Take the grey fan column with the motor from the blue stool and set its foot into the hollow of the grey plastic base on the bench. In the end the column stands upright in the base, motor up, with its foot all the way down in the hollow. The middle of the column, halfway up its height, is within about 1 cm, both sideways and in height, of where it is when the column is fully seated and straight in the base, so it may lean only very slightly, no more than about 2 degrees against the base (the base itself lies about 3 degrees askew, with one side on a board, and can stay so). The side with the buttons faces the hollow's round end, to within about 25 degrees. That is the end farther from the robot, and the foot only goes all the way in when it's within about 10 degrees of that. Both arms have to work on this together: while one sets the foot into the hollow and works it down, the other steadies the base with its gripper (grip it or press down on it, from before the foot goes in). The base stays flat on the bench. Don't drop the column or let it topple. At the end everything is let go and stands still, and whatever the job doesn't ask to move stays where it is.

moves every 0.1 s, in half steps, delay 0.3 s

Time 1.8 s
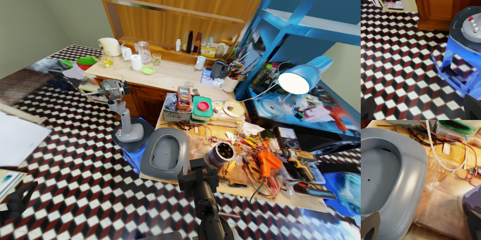C554 R525611268499563578597483515089e540578118 L378612251479561576598518512089e410578102 E500555

R493506471 L495506473 B519492500
R493504473 L495506473 B519492500
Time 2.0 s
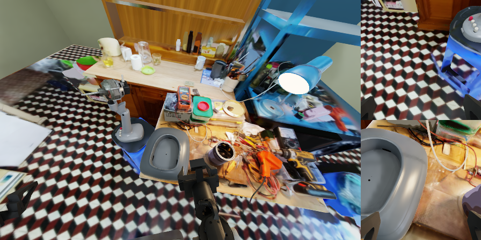C554 R525611268499563578597483515089e541578118 L379612251479561577598518512089e410577102 E500555

R495504471 L497506473 B519493500
R493504471 L497508471 B519493500
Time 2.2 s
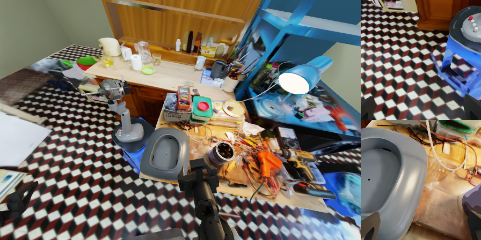C554 R525611268499563578597483515089e541578118 L378612251479561576598518512089e410577102 E500555

R495504471 L497506473 B519493500
R493506473 L495508473 B519493500
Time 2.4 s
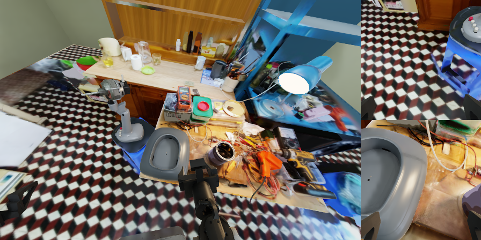C554 R525611268499563578597483515089e541577118 L378612251479561576598518512089e411576102 E500555

R495506471 L497506473 B519493500
R493506471 L497506473 B519493500
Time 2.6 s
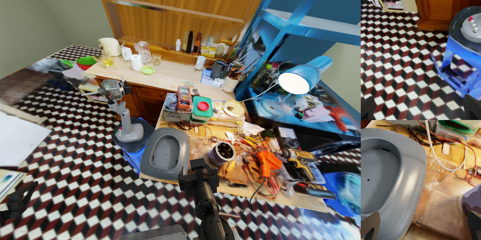C554 R525611268499563578597483515089e542576118 L378612251479561576598518512089e411575102 E500555

R493504471 L495506473 B519493500
R493504471 L495506473 B519493500
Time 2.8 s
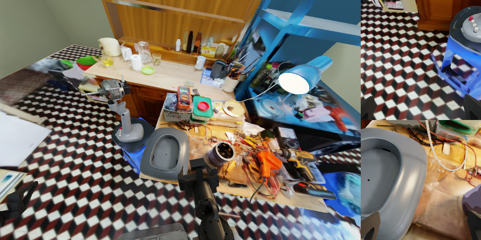C554 R525611268499563578597483515089e542576118 L378612251479561576598518512089e412575103 E500555

R495504473 L495508473 B518493500
R495504471 L497508473 B518493500
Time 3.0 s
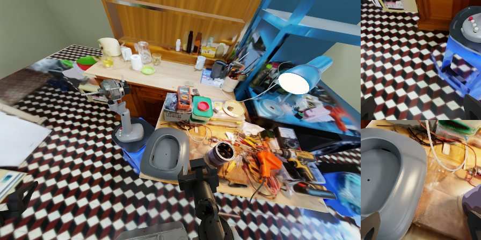C554 R525611268499563578597483515089e543575118 L378612251479561576598518512089e412574103 E500555

R495504471 L497508471 B518492500
R495504471 L497506471 B519492500
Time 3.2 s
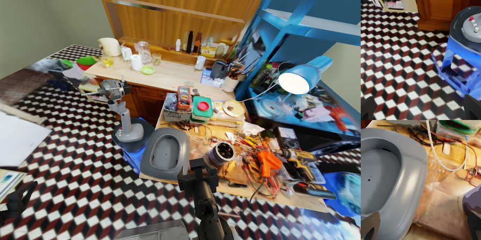C554 R525611268499563578597483515089e543574118 L378612251479561577598518512089e413573103 E500555

R495506471 L497506473 B519492500
R493504471 L497506473 B519493500
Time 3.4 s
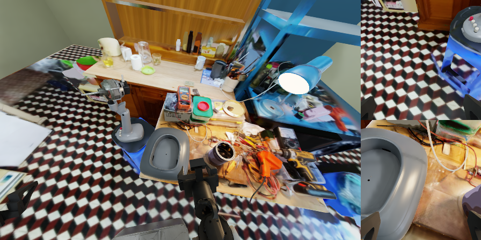C554 R525611268499563578597483515089e543574118 L378612251479561577598518512089e413572103 E500555

R493504471 L497506473 B519493500
R493504471 L495506473 B519493500
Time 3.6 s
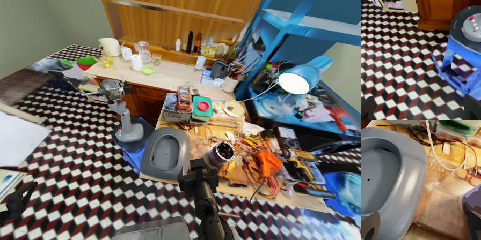C554 R525611268499563578597483515089e544573118 L378612251479561576598518512089e414571103 E500555

R495504471 L497508473 B519493500
R495504471 L497506473 B519493500
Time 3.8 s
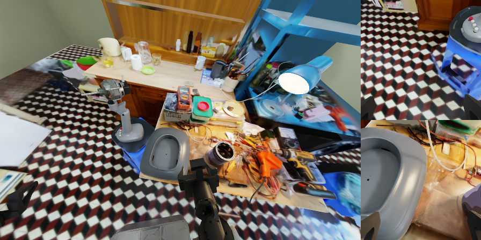C554 R525611268499563578597483515089e544572119 L378612251479561577598518512089e415570103 E500555

R493504471 L497506473 B519493500
R493504471 L497506473 B519493500
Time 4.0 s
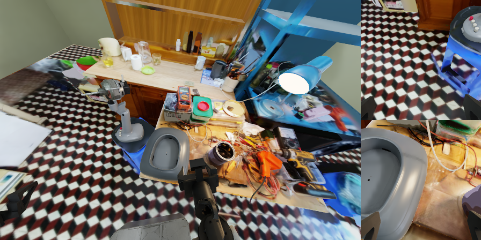C554 R525611268499563578597483515089e545571119 L378612251479561576598518512089e415569104 E500555

R493504471 L497506473 B519493500
R495504471 L497508473 B519493500
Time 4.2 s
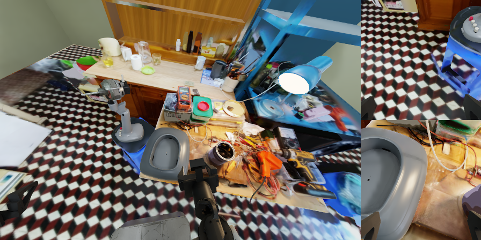C554 R525611268499563578597483515089e545570119 L378612251479561576598518512089e416568104 E500555

R495504471 L497506473 B518493500
R495504471 L497506473 B518492500
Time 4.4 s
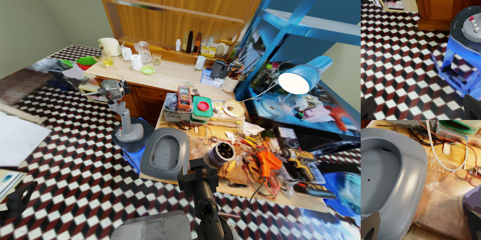C554 R525611268499563578597483515089e545569119 L378612251479561576598518512089e416567104 E500555

R493504471 L497506473 B518492500
R496504481 L498508482 B514494500
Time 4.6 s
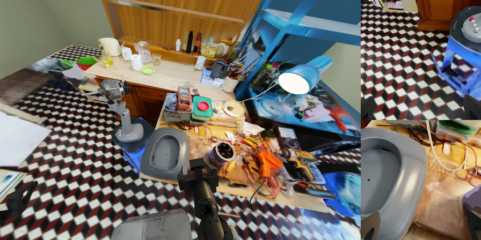C554 R525611268499563578597483515089e546567119 L378612251479561576598518512089e417566105 E500555

R499504492 L501506492 B510496500
L504504498 B506498500
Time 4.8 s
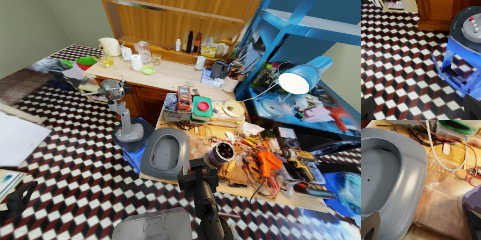C554 R525611268499563578597483515089e547566120 L378612251479561577598518512089e418565105 E500555

L502504500
L502506500
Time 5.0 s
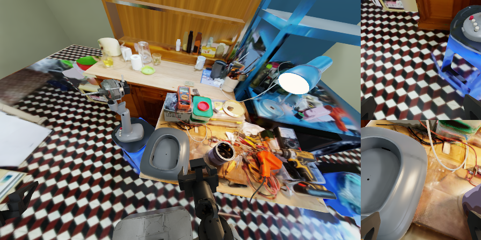C554 R525612269499563578597483515089e547566120 L378612251479561576598518512089e418564105 E500555

L502506498
hold
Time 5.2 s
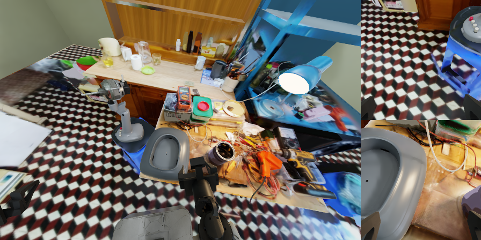C554 R525612269500563578597482515089e547566121 L378612252479561576598518512089e418564106 E500555

hold
R498502498500498500460 L522506517
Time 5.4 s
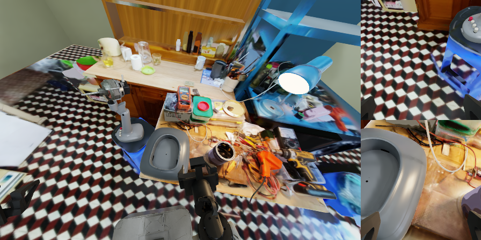C554 R525612269500563578597482515089e547566121 L379612252480561576598518512089e418564106 E500555

R496506498502498502460 L543508531504500500500
R491512495503494504460 L575510559508500503500
